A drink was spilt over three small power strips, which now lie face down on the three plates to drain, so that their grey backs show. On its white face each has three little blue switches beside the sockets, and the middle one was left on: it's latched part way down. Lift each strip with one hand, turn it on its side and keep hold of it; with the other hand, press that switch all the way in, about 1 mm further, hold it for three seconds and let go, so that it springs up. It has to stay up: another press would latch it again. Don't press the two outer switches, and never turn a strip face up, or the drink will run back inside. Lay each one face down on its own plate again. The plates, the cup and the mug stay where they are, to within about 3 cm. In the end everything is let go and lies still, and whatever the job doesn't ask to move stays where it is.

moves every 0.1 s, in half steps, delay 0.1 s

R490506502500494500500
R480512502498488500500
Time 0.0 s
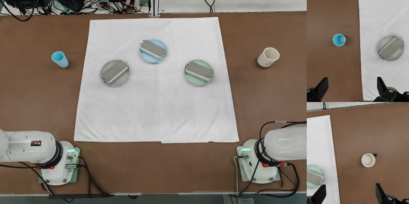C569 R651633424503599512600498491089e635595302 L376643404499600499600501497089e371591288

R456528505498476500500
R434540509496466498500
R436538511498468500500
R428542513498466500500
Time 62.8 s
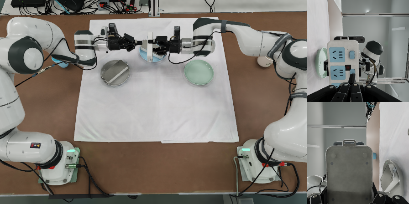C569 R485712420400503506503600501071e639662360 L480706421600495499495400499001e378625343

L532506498
L528506498
L526506498
L524506500
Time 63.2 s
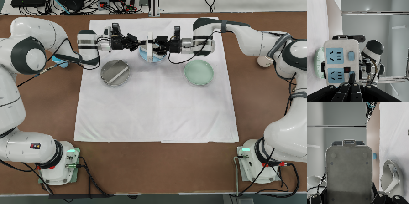C569 R486712421400503506503600501071e639662360 L484706421600495497495400499001e379626343

L524506500
L524506500
L518506500
L514506502
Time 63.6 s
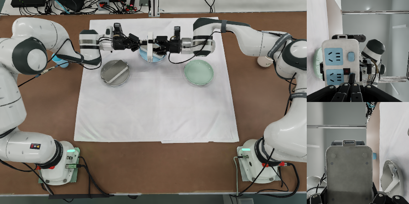C569 R486712421400503506503600501071e639662360 L486706420600496497496400499001e380627344

L512504502
L512504500
L512504500
L512504500
L512504500
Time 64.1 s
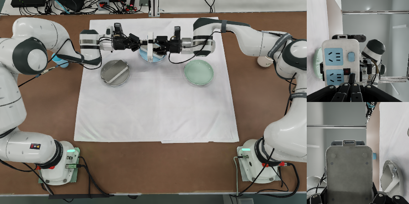C569 R486712421400503506503600501071e640662360 L486706420600496497496400499001e380627344

L510504500
R496498498 L508502498
R494498496 L504502498
R492498496 L504502498
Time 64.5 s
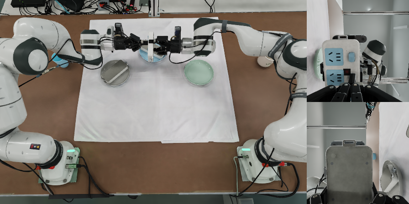C569 R486712421400503507503600501071e640662360 L487706421600497497497400500001e381627343

R492498496
R492496496
R492496496
R492496496 L502498498
R492496496 L502498498
R492496496 L502498498
R492496496 L502498498
R492496496 L502498498
R492496496 L502498498
R492496496 L502498498
R492496496 L502498498
R492496496 L502498498
R492496496 L502498498
R492496496 L502498498
R492496496 L502498498
R492496496 L502498498
R492496496 L502498498
R492496496 L502498498
R492496496 L502498498
R492496496 L502498498
R492496496 L502498498
R492496496 L502498498
R492496496 L502498498
R492496496 L502498498
R492496496 L502498498
R492496496 L502498498
R492496496 L502498498
R492496496 L502498498
R492496496 L502498498
R492496496 L502498498
R492496496 L502498498
R492496496 L502498498
R492496496 L502498498
R492496496 L502498498
R492496496 L484498498
R492496496 L466498499
R492496498 L448498499
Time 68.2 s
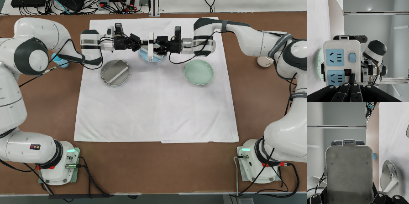C569 R486712420400503506503600501071e640662360 L487707421600497498497400500001e381627343

L436496497
R504504508 L432494493
R512508516 L432494489
R516508520 L436494483
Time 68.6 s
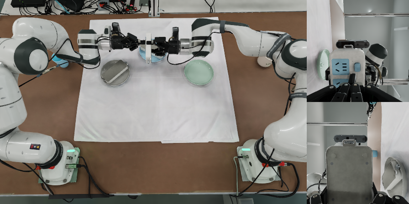C569 R483711418400503504503600502071e639662360 L482708423600497499497400500001e380627344

R516508520 L442494479
R514508516 L446492477
R508506510 L448492477
R502504502 L448492475
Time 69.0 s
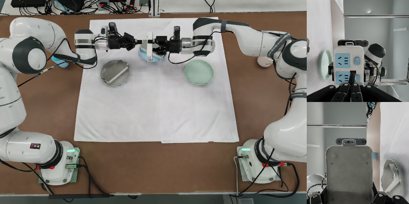C569 R485712420400503506503600502071e639662360 L478708424600497499497400500001e378627344

L446490475
R496500496 L452490475
R496500496 L456490475
R496500496 L462488473
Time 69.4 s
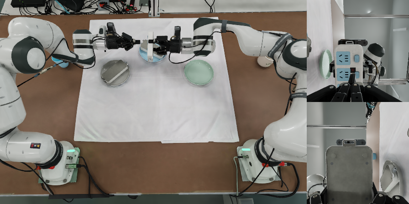C569 R486712421400503507503600501071e640662360 L476708424600497499497400500001e377627344

R496500496 L466488474
R496500498 L466488474
L470490478
L478492486
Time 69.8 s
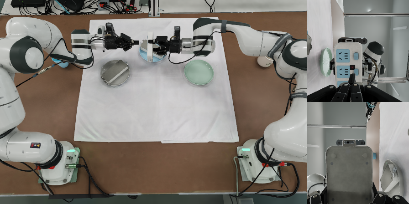C569 R485712420400503506503600501071e639662360 L473708422600497498497400500001e376626343

L490496490
L502498496
L508502498
L508502502
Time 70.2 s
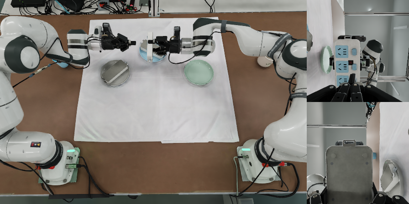C569 R485712420400503506503600502071e639662360 L470706421600497497497400500001e375624342

L506504504
L502506506
L502506508
L502506508
L502506508
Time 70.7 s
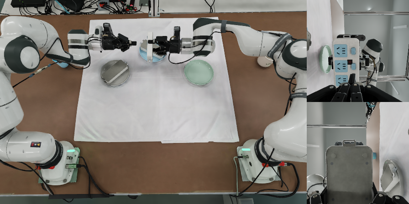C569 R485712420400503506503600501071e639662360 L471706420600497497497400500001e375624342

L502506508
L502506506
L502504506
L502502506
